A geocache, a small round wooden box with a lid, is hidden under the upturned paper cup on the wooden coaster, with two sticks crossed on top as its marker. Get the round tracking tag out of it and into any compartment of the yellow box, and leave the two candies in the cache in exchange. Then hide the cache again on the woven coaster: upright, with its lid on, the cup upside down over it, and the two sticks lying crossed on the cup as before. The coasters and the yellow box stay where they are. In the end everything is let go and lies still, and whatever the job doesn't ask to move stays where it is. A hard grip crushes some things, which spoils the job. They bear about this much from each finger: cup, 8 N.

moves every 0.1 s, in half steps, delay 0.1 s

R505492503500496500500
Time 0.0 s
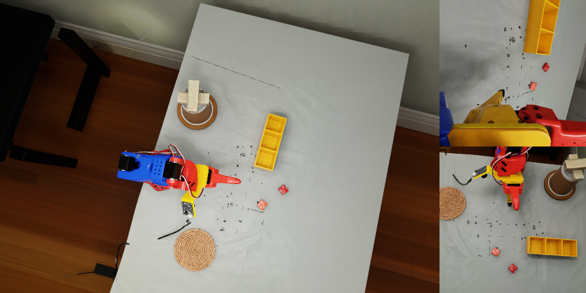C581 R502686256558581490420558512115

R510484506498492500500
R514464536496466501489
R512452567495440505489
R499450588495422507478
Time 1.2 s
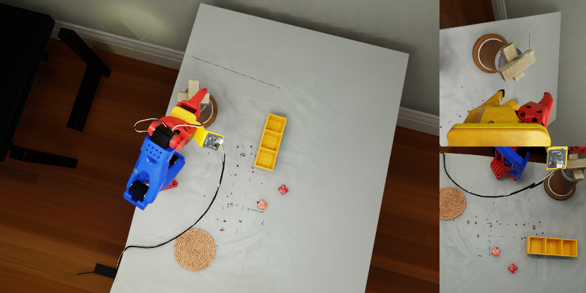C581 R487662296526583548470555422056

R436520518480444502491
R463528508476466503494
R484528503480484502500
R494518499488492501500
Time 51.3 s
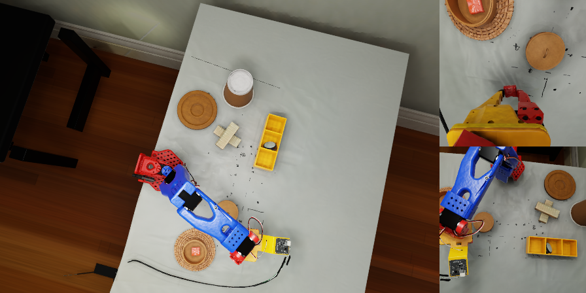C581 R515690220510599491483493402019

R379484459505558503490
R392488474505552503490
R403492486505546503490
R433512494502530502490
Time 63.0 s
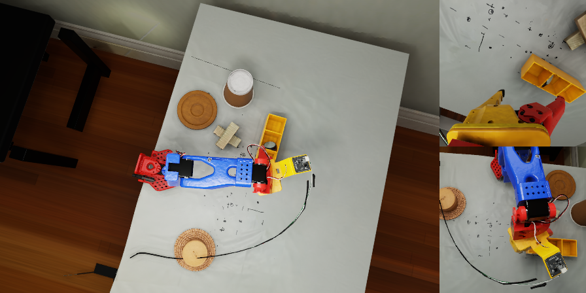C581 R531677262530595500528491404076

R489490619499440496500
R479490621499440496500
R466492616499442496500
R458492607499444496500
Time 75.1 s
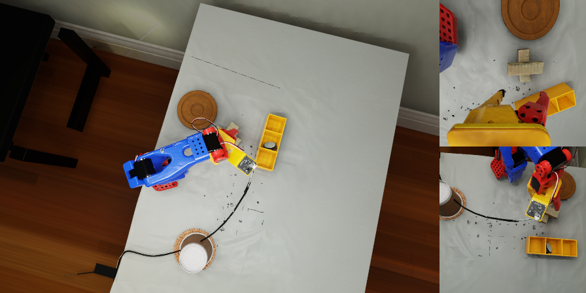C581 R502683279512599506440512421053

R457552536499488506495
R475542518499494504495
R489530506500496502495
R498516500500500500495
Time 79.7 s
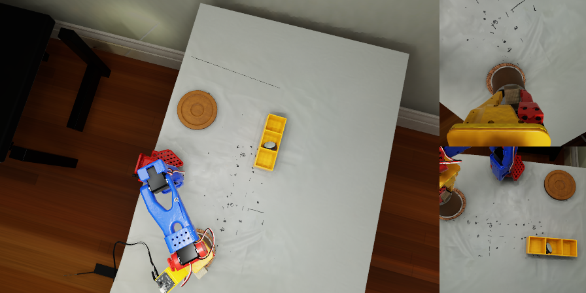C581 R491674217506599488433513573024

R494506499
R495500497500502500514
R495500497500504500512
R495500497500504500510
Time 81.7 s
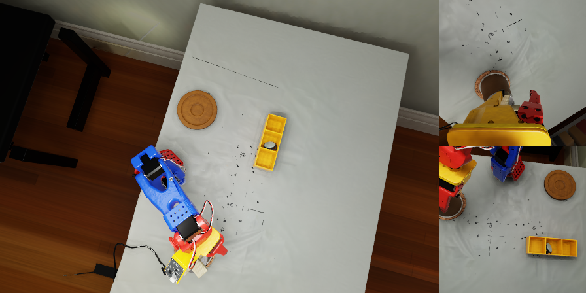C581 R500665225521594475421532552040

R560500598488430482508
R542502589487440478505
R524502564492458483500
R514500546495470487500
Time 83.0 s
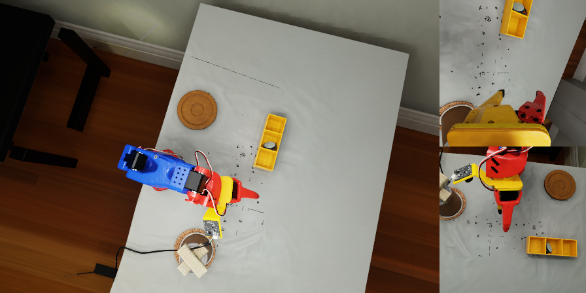C581 R512666247548586484413549502048

hold
hold
hold
hold
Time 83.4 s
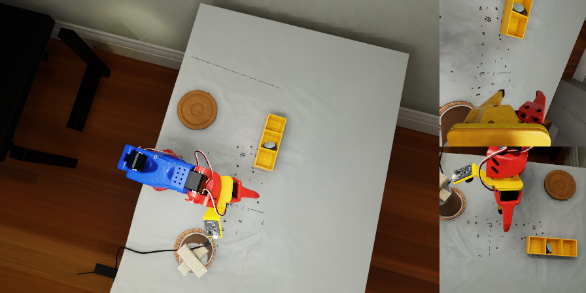C581 R512666247548586484413549501048

hold
hold
hold
hold
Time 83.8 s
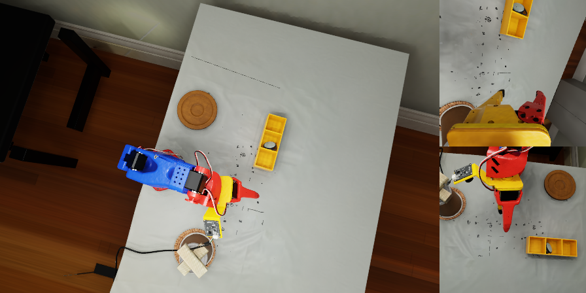C581 R512666247548586484413549501048

hold
hold
hold
hold
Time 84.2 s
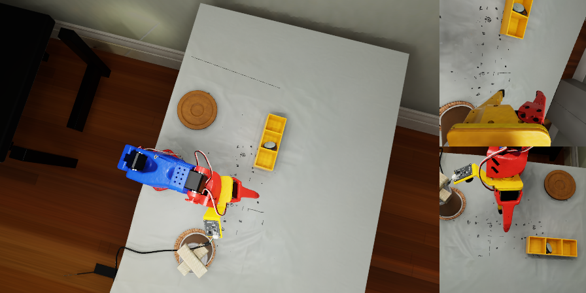C581 R512666247548586484413549501048

done
